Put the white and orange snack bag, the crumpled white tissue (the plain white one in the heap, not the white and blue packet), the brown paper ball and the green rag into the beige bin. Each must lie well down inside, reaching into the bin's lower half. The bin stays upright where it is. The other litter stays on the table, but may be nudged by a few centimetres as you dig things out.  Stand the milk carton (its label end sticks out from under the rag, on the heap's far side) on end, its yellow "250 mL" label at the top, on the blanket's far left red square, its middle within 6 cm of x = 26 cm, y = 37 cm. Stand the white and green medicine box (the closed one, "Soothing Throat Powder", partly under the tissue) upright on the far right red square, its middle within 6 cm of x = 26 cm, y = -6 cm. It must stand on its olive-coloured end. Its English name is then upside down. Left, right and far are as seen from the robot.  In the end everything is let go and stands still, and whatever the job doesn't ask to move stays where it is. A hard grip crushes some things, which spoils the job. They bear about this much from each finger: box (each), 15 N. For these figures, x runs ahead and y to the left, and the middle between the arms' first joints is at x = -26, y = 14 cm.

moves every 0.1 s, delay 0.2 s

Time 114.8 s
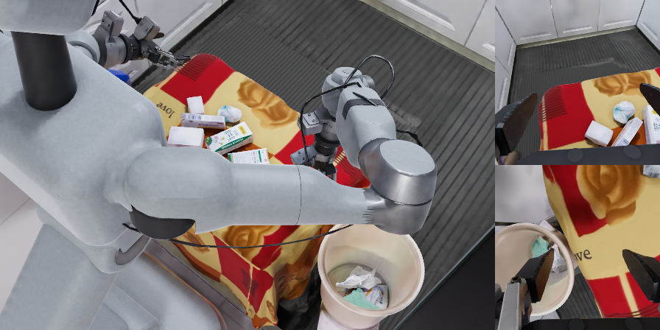C559 R536798406485597479458513590076e557684346 L458763489561558555568499426100e324730422

R479493512
R479496511
R473495515500499499500e497492524
R464494520e495490531
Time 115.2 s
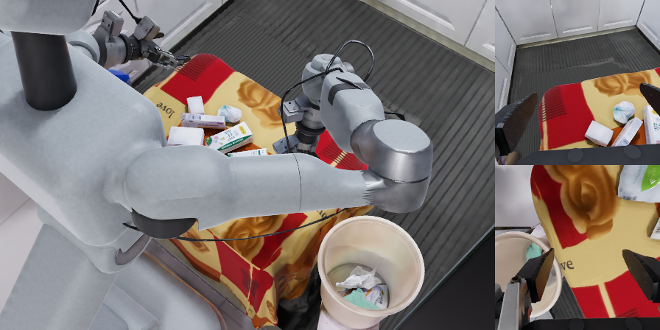C559 R527795412486597479456513589076e556681353 L458763489561558555568499426100e324730422

R478496512
R480499511
R473500514
R466499518e490496532
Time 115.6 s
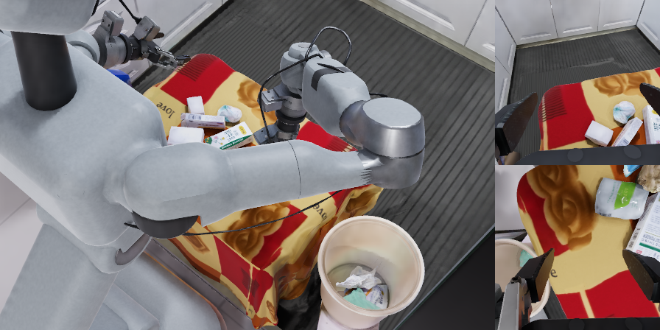C559 R516793418487597479455513588076e554679362 L458763489561558555568499426100e324730422

R477500511e492492524
R480499512
R474499514
R469499518499499500500
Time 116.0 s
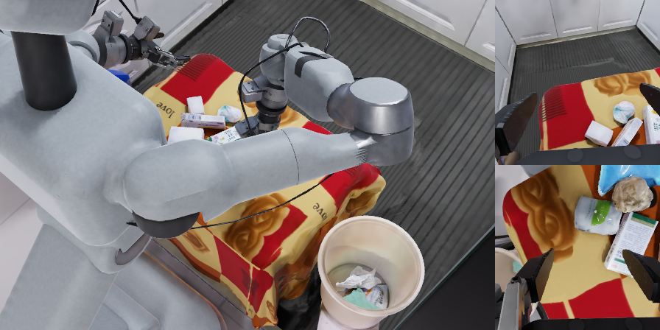C559 R506793423487597479455513588076e551678371 L458763489561558555568499426100e324730422

R479500513
R485501512
R486501511e491493518
R485501511e490491519
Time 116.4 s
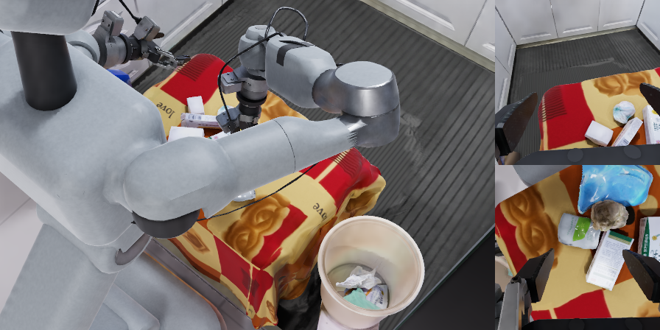C559 R495792428487597478454514588076e548678380 L458763489561558555568499426100e324730422

R492500509
R494500508
R494501507
R495501507
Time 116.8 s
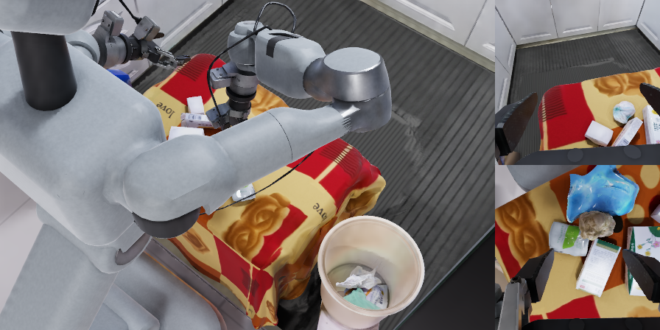C559 R490792431487597477453514587076e545676385 L458763489561558555568499426100e324730422

R496501506e494494509
R495501506e494494509
R498500506
R498500506
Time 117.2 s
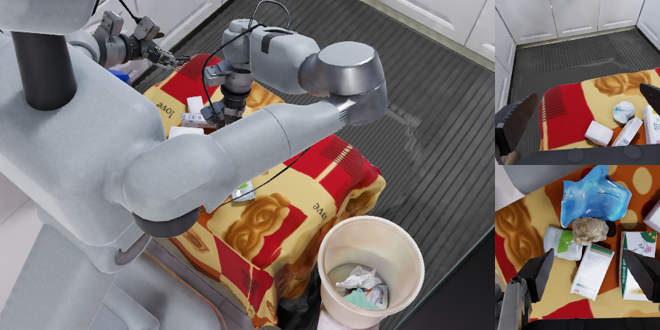C559 R487792432487597477453514587076e543676387 L458763489561558555568499426100e324730422

R499501505
R501501504
R501501503
R501500503
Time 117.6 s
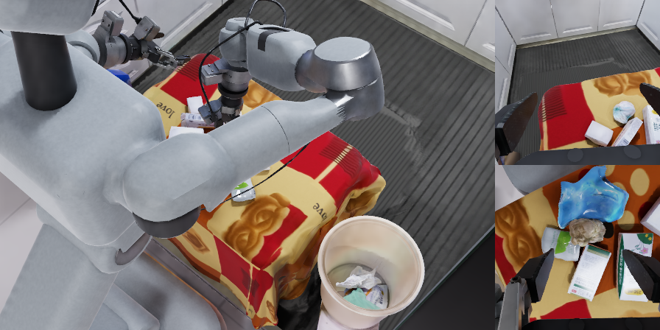C559 R486792433487597477453514587076e542675389 L458763489561558555568499426100e324730422

R501500503
R501500502
hold
hold
hold
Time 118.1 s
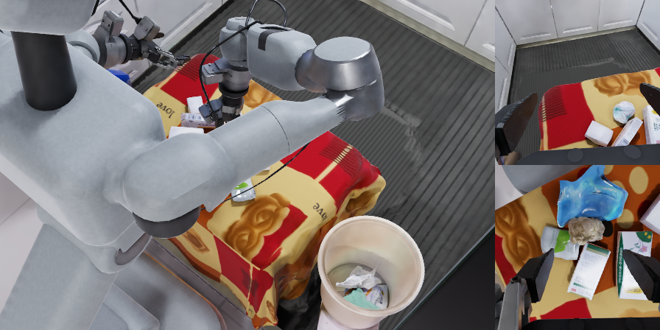C559 R486792433487597478454514588076e542676389 L458763489561558555568499426100e324730422

hold
R498511498
R497522496
R496533492
R496536491500501499500
R496533491
R496532490e498529497
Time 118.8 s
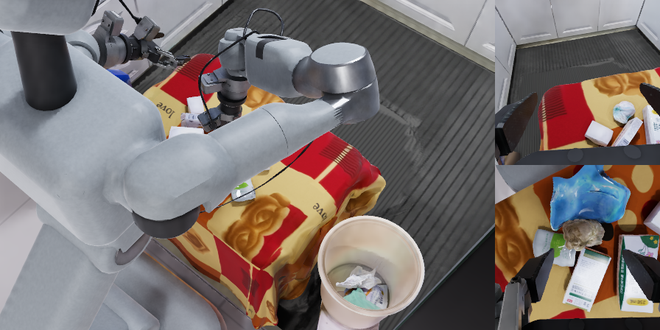C559 R485803432487597479455513588076e541682390 L458763489561558555568499426100e324730422

R496535491e498533495
R495526491
R498518494
R500516497
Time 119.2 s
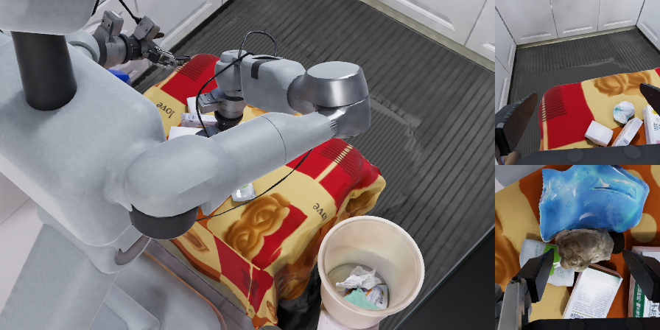C559 R483815429487597478455514588076e540691390 L458763489561558555568499426100e324730422

R500511496500500500493
R500505497499499500493e500508497
R501501500500499500486e501506497
R500501499500500500486
